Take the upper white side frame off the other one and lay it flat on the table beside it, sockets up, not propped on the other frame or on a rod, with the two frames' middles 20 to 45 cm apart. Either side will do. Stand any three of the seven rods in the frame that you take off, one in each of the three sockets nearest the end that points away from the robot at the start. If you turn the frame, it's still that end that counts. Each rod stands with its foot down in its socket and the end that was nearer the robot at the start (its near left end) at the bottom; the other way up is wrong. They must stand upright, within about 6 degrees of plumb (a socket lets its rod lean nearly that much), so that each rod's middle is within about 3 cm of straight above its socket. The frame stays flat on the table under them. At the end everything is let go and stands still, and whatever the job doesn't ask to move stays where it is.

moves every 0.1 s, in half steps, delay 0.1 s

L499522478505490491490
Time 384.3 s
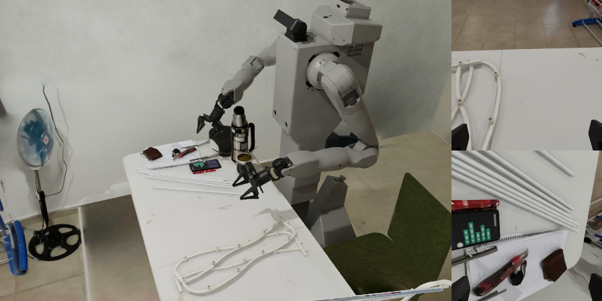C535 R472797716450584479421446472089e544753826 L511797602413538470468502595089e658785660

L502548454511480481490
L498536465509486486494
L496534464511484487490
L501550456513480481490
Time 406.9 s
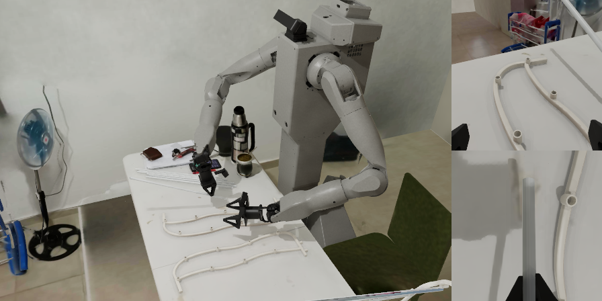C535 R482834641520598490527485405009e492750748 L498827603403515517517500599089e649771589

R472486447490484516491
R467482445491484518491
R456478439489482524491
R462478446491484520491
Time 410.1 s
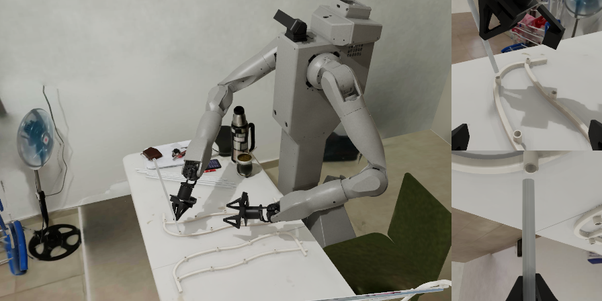C535 R445827592468575442587500451009e496749720 L498827603403515517517500599089e649771589

R505506504
R503502503
hold
R497502503
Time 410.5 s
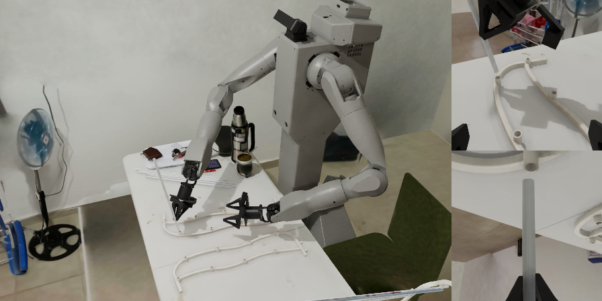C535 R445828592468575442587500451009e496750720 L498827603403515517517500599089e649771589

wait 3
R506502502
R509508505
R509510510
R505508510
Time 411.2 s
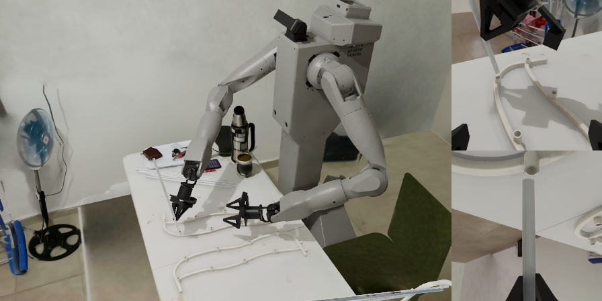C535 R445829592468575442587500451009e496750720 L498827603403515517517500599089e649771589

R500504506
R497500503
R496500501
R497498501
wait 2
R496498501
R496498501
hold
R500506500
R500512500
R501514498
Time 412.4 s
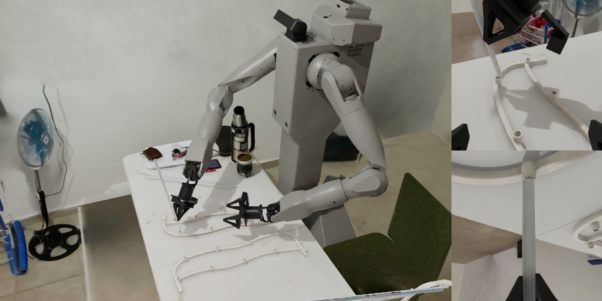C535 R446830593468575442587500451009e496750721 L498827603403515517517500599089e649771589

R503518499
R505512493
R506512494e514514490
R508514496497498501491e515520499
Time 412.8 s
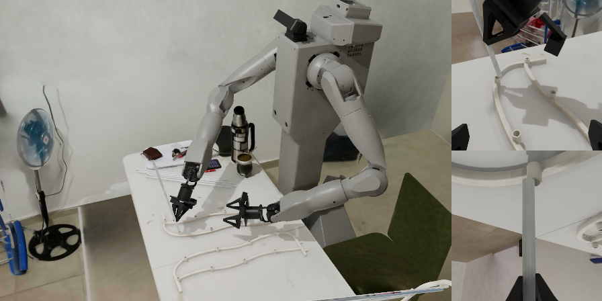C535 R444831593467575442587500451009e497751720 L498827603403515517517500599089e649771589

R512518502493500502491
R514518507493498502491
R516520514493498502491
R516522521492500504491
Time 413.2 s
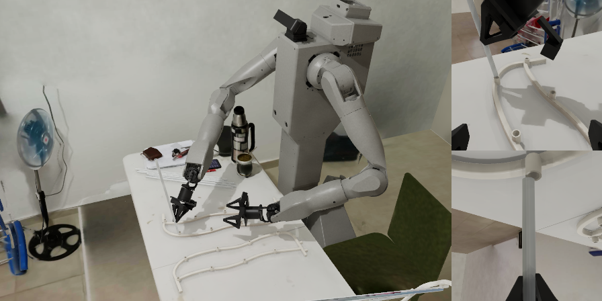C535 R444830592465570438587500451009e499753721 L498827603403515517517500599089e649771589

R517526523492500504491
R515524518
R513518511
R514518507
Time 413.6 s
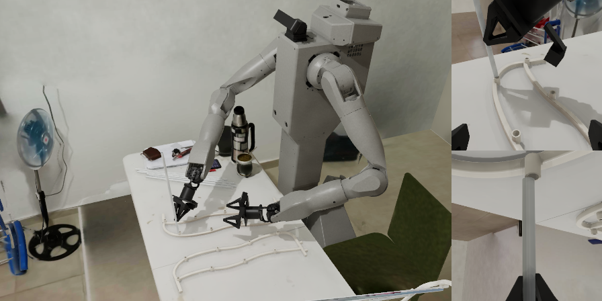C535 R445830593462565434587500451009e499755725 L498827603403515517517500599089e649771589

R514518507
R514518509
R512518509
R512518509
R512518509
R512518509
R512518509
R512518509
R512518507
R511516506
R511516506
R511516506
R511516506
R511514506
R509514505
R509514505
R511514506
R511514506
R509514505
R509514505
R509514505
R509514505
R509514505
R508504501
R506494496
R503482497
R499472496
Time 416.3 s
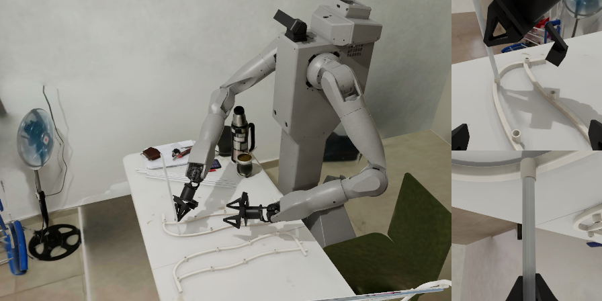C535 R446831593464567435587500451009e499755725 L498827603403515517517500599089e649771589

R492452497
R486432497494502504491
R481440493494502506491
R472452490494502506491
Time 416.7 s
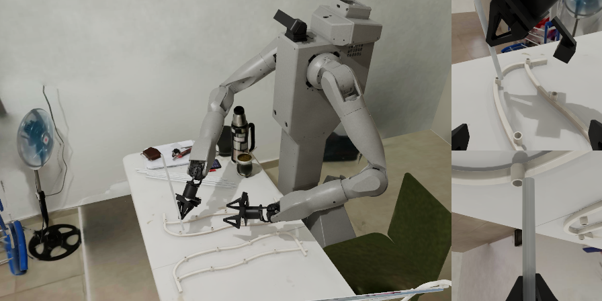C535 R450828595467569436588498453009e497754728 L498827603403515517517500599089e649771589

R474466490495502507491
R480472491494504504491
R483472489494502504491
R483474489494502504491
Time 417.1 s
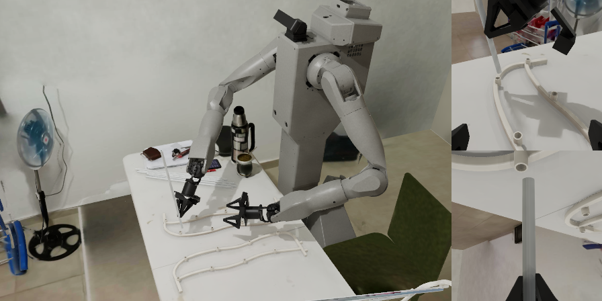C535 R449826594467569436588498452009e497753728 L498827603403515517517500599089e649771589

R481472489495502507491
R483474489495502507491
R483472489494502506491
R483474489494502504491
R481474489496502505491
R481474489496502505491
R483472489494502506491
R483472489494502506491
R483472489494502504491
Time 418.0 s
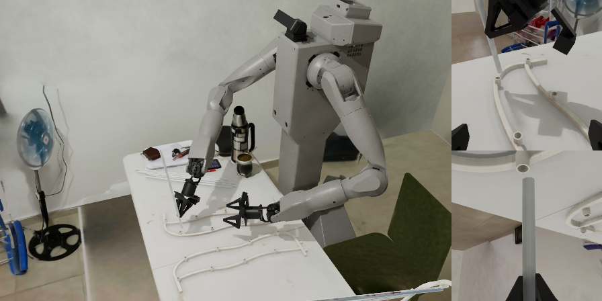C535 R449826595466569436588498452009e496753728 L498827603403515517517500599089e649771589

R483472489496502505491
R483474489495502507491
R481474489494502506491
R483472489494502504491
R483472488494502504491
R483472489494502506491
R476470483504502501491
R472468477510502497491
R465458473509502499491
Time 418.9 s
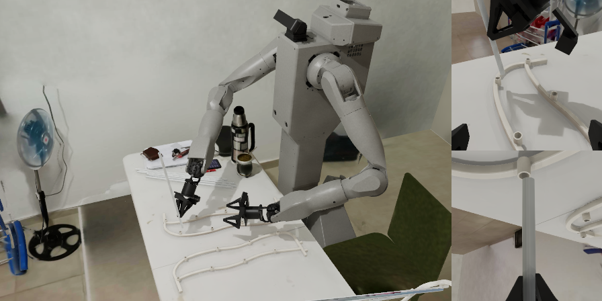C535 R448827596468573439588499452009e496753727 L498827603403515517517500599089e649771589

R471448462504502501491
R481464470
R487478476
R486490486494500504491
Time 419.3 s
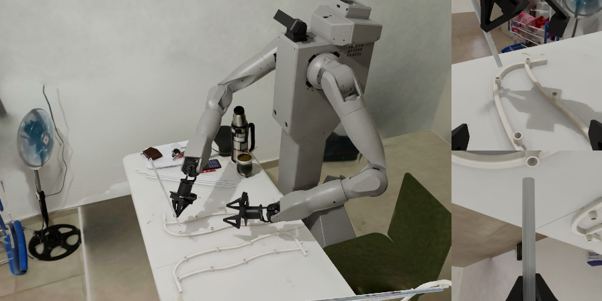C535 R446824593470577444588499452009e496750722 L498827603403515517517500599089e649771589

R486490491494502504491
R484484490496502505491
R485478488496502505491
R484474486496502505491
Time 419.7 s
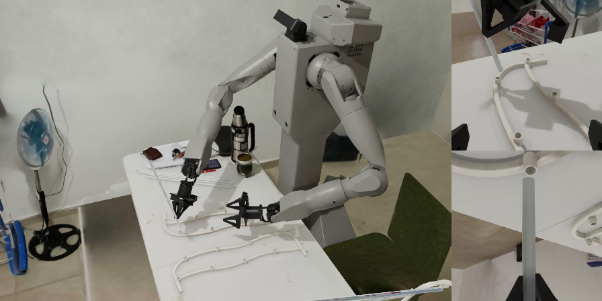C535 R446827593470577444587498452009e496750721 L498827603403515517517500599089e649771589

R483474488494502506491
R484474486494502506491
R486474486494502506491
R483474488496502505491
R483474489496502505491
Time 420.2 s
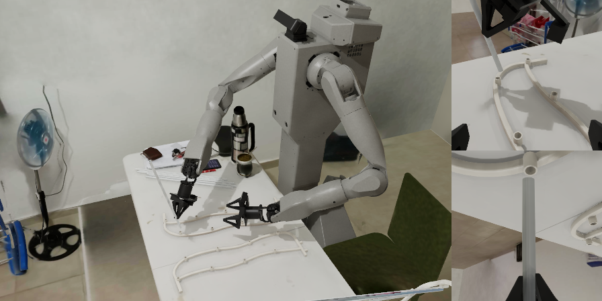C535 R446827593470577444587498451009e496750721 L498827603403515517517500599089e649771589

R483474488495502507491
R483474488495502507491
R483474488494502506491
R483474488494502504491
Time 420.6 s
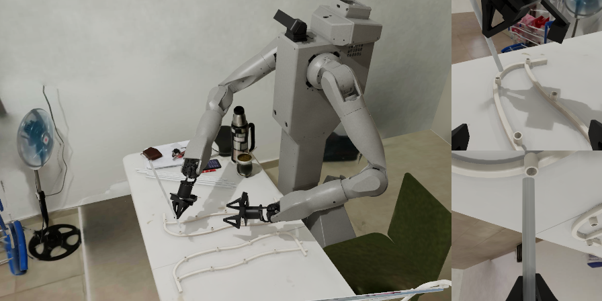C535 R446827593470577444587498451009e496750721 L498827603403515517517500599089e649771589

R483474488494502504491
R482480485495502507491
R483486481495500507491
R485486477494500504491
R489488477494500504491
R489484477494502506491
R490482481495502507491
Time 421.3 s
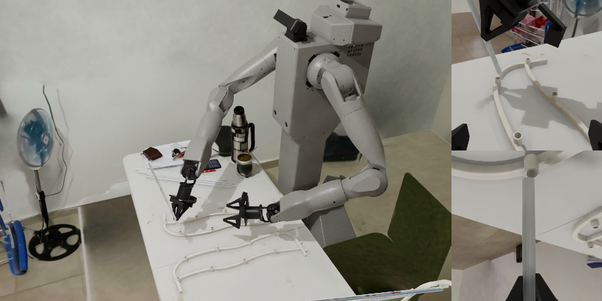C535 R445829592470577444587498452009e497750719 L498827603403515517517500599089e649771589

R489480483496502505491
R486476484495502507491
R484474486494502506491
R486474486494500506491
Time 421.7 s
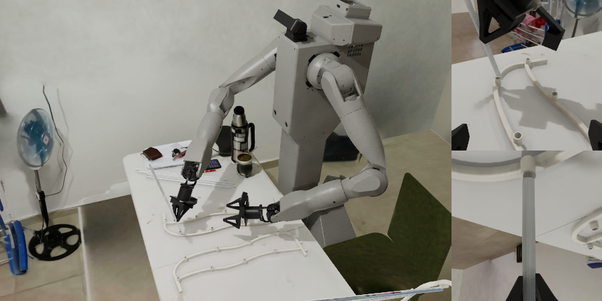C535 R446829592470577444587498451009e498751718 L498827603403515517517500599089e649771589

R483476488494500504491
R483476488496502505491
R484474486495502507491
R483474488495502507491
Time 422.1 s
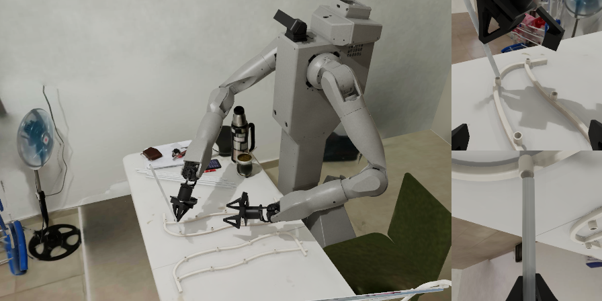C535 R446829592471577444588498452009e498751718 L498827603403515517517500599089e649771589

R486476486494502504491
R485476488494502504491
R485476488495502507491
R483476488495502507491
R486486491496502505491
R489494494494502504491
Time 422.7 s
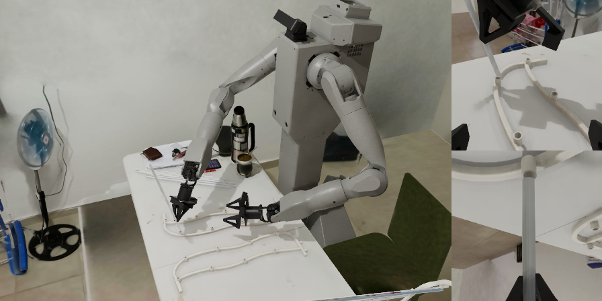C535 R446829592470577444587499451009e498751718 L498827603403515517517500599089e649771589

R490496492494500504491
R491494488496500505491
R486488486496502505491
R486488484496502505491
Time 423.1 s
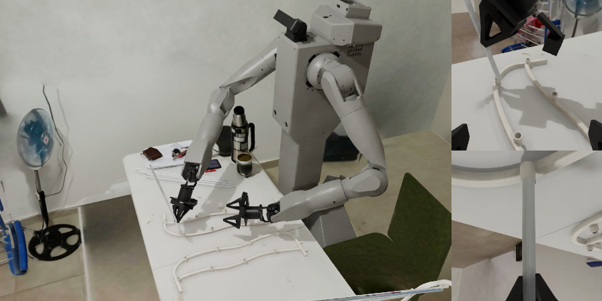C535 R446831592470577443587498452009e498752718 L498827603403515517517500599089e649771589

R488488485493502508491
R489488490490500509491
R493488495488500510491
R497492503486502510491
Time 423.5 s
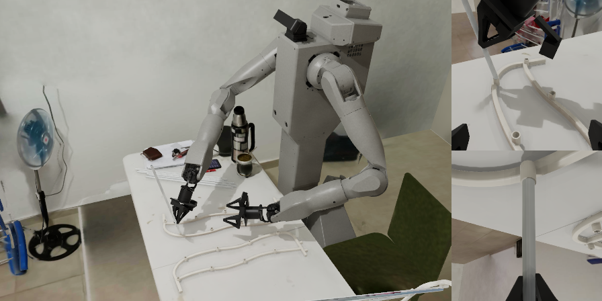C535 R446832591468574441588499452009e499752718 L498827603403515517517500599089e649771589

R495494509486502510491
R496496511488502509491
R494492504492502505491
R491490501494502504491
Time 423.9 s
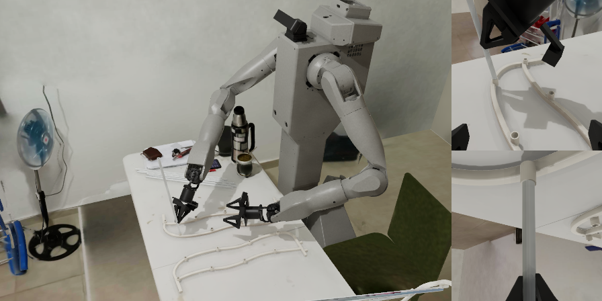C535 R447832592465568436588499452009e499754722 L498827603403515517517500599089e649771589

R491488497
R491488497
R491488497
R491488495
R489488496
R491488497
R491488495
R491488495
R491488495
R491488495
R491488495
R493488495
R495490496
R495492496
R492492497
R494492498
R494492498
R494492498
R494494498
